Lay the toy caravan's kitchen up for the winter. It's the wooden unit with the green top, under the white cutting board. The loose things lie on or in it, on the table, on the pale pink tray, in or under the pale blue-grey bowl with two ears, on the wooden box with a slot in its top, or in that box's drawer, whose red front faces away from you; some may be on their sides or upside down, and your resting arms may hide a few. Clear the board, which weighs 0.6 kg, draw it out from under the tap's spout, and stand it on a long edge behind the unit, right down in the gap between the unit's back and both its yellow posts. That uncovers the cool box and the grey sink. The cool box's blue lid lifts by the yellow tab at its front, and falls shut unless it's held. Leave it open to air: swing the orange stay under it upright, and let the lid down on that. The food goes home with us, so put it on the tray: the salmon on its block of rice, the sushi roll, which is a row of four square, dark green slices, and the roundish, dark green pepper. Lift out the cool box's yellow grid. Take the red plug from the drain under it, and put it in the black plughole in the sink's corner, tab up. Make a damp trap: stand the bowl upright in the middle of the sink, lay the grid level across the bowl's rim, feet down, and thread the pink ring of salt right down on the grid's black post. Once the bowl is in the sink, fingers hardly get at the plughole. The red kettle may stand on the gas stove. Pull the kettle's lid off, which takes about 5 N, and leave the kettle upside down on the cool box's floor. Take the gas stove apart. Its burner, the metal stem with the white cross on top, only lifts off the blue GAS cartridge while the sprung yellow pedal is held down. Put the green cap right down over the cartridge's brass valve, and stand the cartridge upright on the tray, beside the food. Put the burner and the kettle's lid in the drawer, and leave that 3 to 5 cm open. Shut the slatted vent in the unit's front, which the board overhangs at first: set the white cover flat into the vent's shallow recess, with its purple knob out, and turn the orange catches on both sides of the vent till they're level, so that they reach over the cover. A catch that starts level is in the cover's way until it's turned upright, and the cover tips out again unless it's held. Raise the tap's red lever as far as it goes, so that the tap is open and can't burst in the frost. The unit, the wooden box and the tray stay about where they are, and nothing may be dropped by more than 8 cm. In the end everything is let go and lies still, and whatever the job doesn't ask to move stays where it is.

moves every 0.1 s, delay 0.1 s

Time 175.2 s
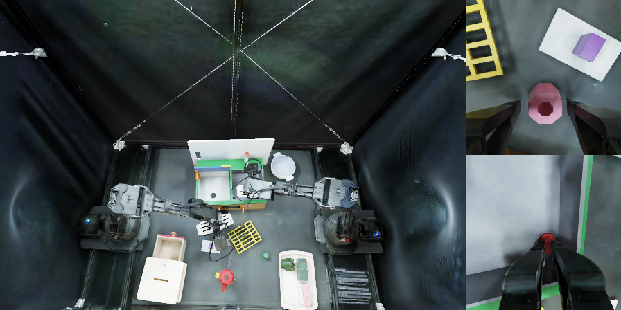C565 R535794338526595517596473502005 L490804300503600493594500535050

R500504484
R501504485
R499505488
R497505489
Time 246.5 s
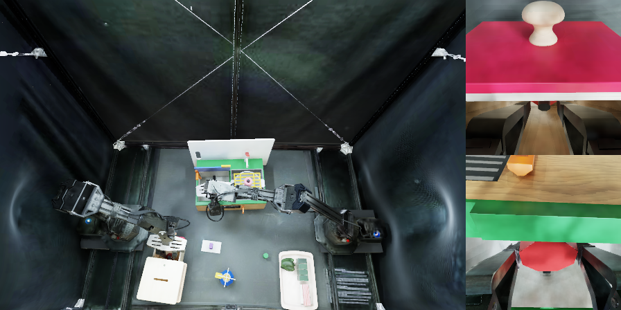C565 R488800346499597525401502490056 L441799274496594465401499511028

R497494496
R497494497
R498494496
R498494496
R498494497
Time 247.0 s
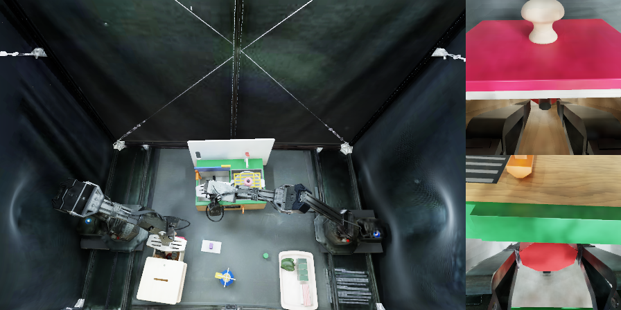C565 R487800345499597525401501490056 L441798274495594465401500512028

R498494498
R498494498
R498494498
R498495498
R499495499
R499495499
R498494498
R498498498 L501493503
R498502499 L501486504
R499502498 L503477508
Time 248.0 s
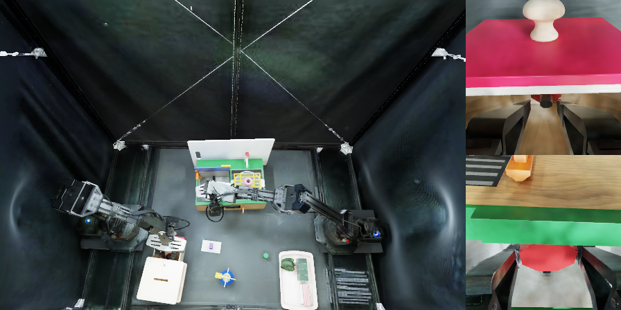C565 R487800345498597525401501490056 L440797274495594465401500513028

R500502499 L504471511
R501502499 L507456510
R501502497 L508444507
R502501499500500499514 L519451499500513497500
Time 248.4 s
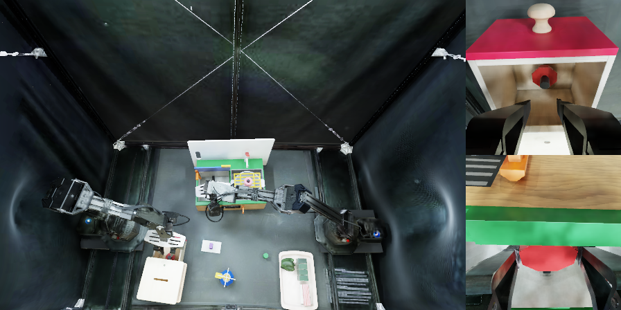C565 R487800345498597526401500490056 L441785277495594465401500514028

R502502499500500499510 L528464493501526495500
R501501498500500499509 L533482490502534494500
R500501498 L534493487502536493500
R501501498 L534499487502537493500
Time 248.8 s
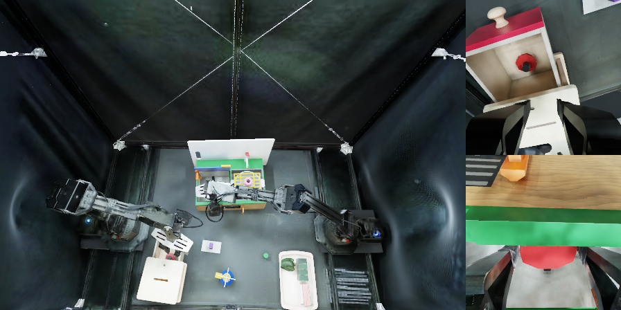C565 R487800345498597526400500490064 L451773274490594469410506544028

R500499498 L535500487502537493500
R500499498 L535500487502536493500
R500499498 L535500487502536493500
L534500488502537493505
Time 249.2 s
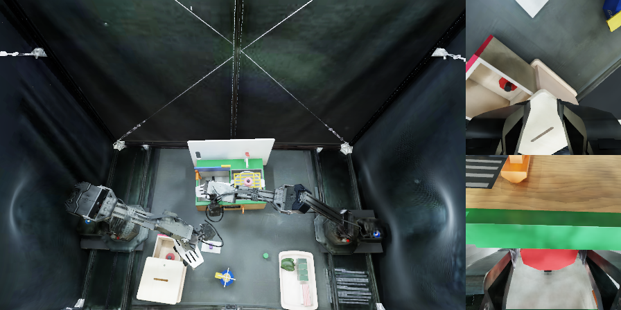C565 R487800345498597526400501490064 L464774269485596477441510580028

R500500498 L534499488502537493505
R500500498 L534499487501537492500
L535498487501537492500
L535498487501537492500
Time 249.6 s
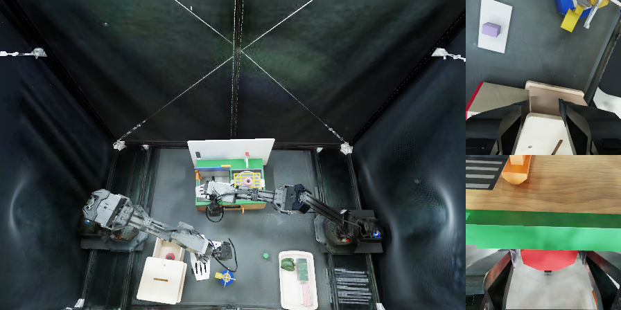C565 R487800345498597526401501490064 L477774263484598487492512599033

L535498487502537492500
L536497487502536491500
L536497486501536491500
L536495486501537491500
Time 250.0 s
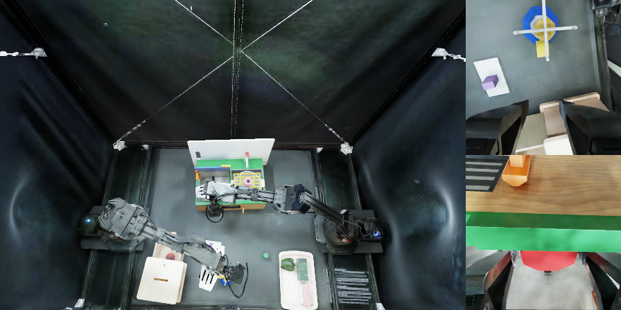C565 R487800345498597526401501490064 L489775257489599496540508591033

L535495487501537491500
L531495488501532492505
L529494489500528493505
L523494491500521494500
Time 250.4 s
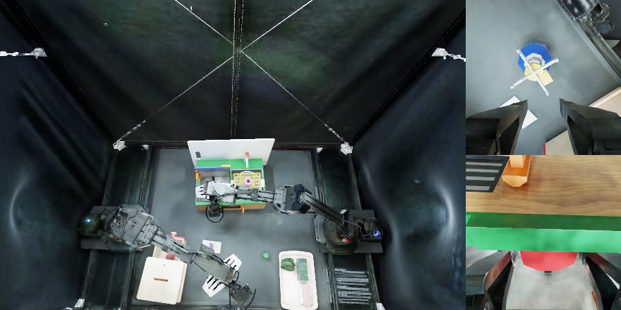C565 R487800345498597526401501490064 L497775252495600500572504569036

L517494493500514495500
L510493496500507496500
L505493497499503497500
L503493498499501497500
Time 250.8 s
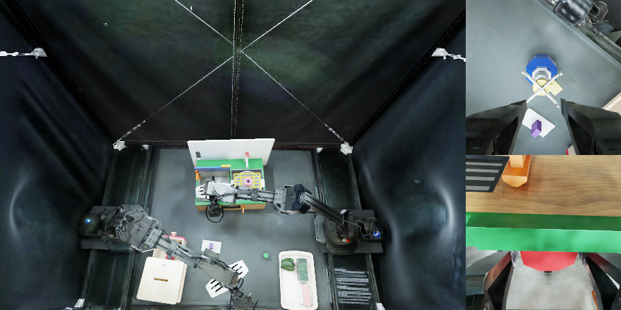C565 R487800345498597526400501490064 L501775250498600502582501557037

L503493499
L503493498
L502493498
L502493498
L502493499
L502493499
L502493499
L502493498
L502493499
L502493499
L502493498
L502493498
L502493499
L502493499
L501493499
L502493499
R499492499 L502493499
R500484499 L502493499
R501474500500498501500 L502493499
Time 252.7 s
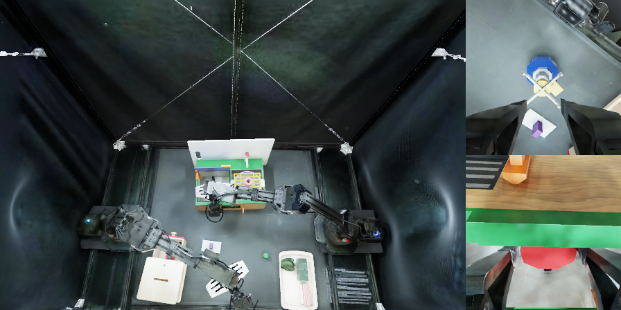C565 R487799345499597526400501491064 L502775250498600502583500556037

R501466499500496502500 L502493499
R502453497500492505500 L502493499
R503446496500489507500 L501493499
R509449483493489508495 L502493499
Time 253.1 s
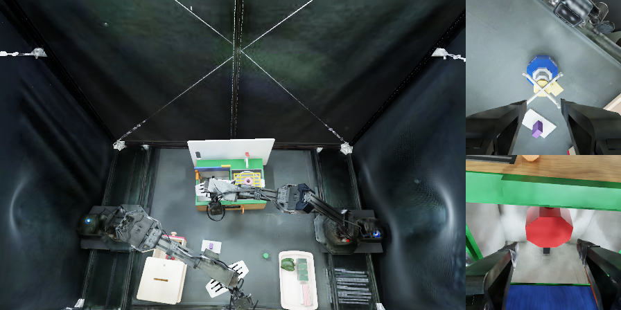C565 R487787344494597525402498483064 L502775250498600502583500556037

R512454471485489507495 L502493499
R512473452474494501485 L501494499
R512489440466498496487 L501494499
R510499432461499493480 L502493499
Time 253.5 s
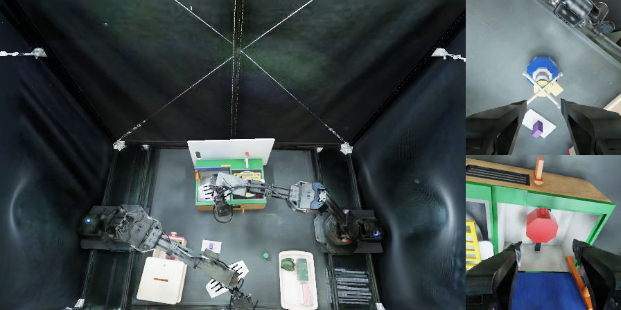C565 R490777331489599504404490476052 L502775250499600502583500556037

R507502430459499492487 L502493499
R506508429458500491481 L501494499
R504511427458500491487 L501494499
R500519426459501491482 L501494499
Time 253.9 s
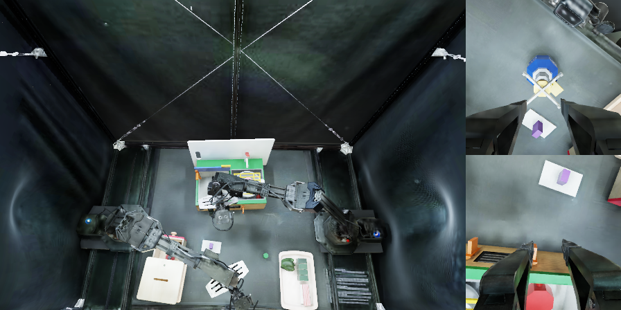C565 R492777306498590457403488480027 L502775250499600502583500556037

R498528423460501490488 L501493499
R496533422461500490488 L501493499
R494535420462499491493 L502493499
R497531429471499493491 L501494499
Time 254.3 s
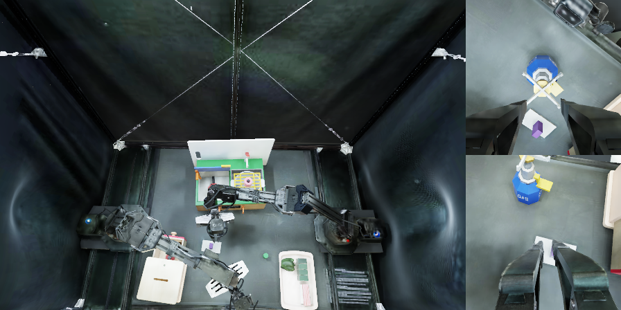C565 R491786281505561421401491487006 L502775250499600502583500556037

R499525440480500495500 L501494499
R502516455489501497500 L501494499
R503513467494501498500 L502493499
R503508481497500499500 L501494499
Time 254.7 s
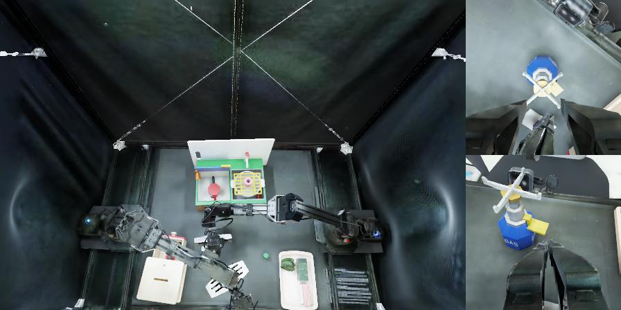C565 R490794262507543410401492488000 L502775250499600502583500556037

R503505491 L501493499
R502504497 L501494499
R502503498 L502493500
R502503498 L501494499
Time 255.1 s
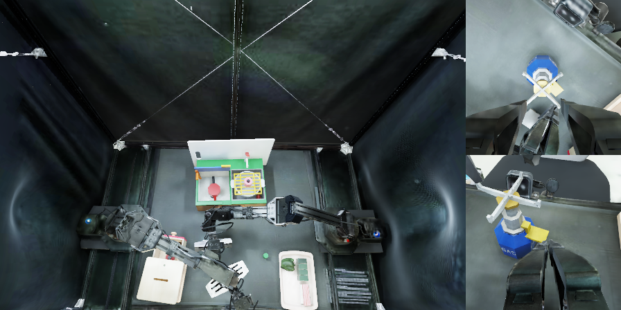C565 R491795259508543410401492488000 L502775250499600502583500556037

R502502498 L501494499
R502501498 L501493499
R502502499 L501494499
R502502499 L501494499
R502502499 L501493499
R502502499 L501494499
R502502499 L501494499
R502502499 L501494499
R502502499 L502493499
R502502499 L501494499
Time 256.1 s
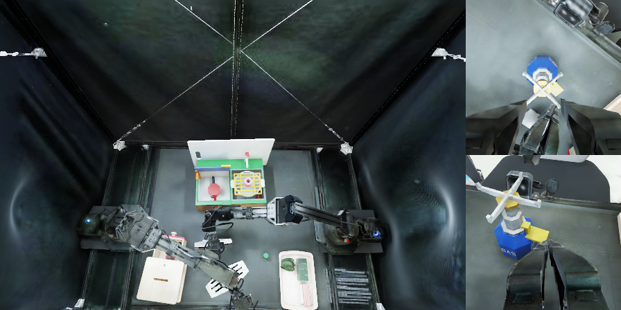C565 R491795258508542410401493488000 L502775250499600502583500556037

L501494499
L501494499
L501494500
L502494500
R502500494 L502501499
R504501489 L501509499
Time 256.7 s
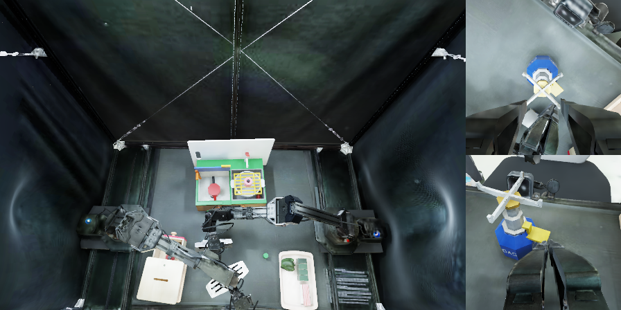C565 R491796258508541409401494488000 L502775250499600502583500556037

R504500484 L500517499
R503497482 L498524500
R501495484 L498524500
R500495486 L497522501
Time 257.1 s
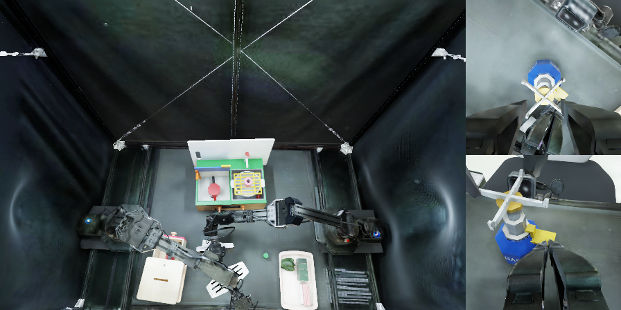C565 R493799254508541409401495489000 L503780249502600501583498556037

R500493490 L497517502
R500492493 L497512501
R500491495 L497509501
R500491496 L497508502
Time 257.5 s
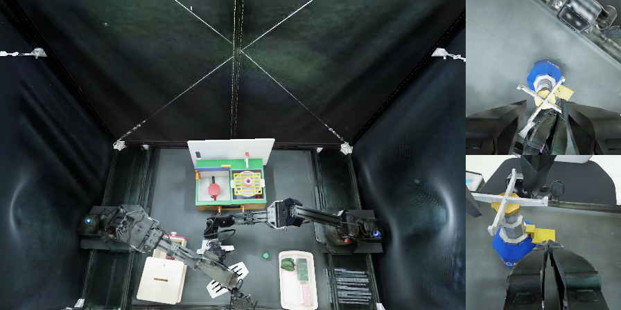C565 R493799252508541409401495489000 L503782249502600500583498556037

R499491496 L497508502
R500491496 L497508503
R500491496 L497507502
R500491496 L498506501
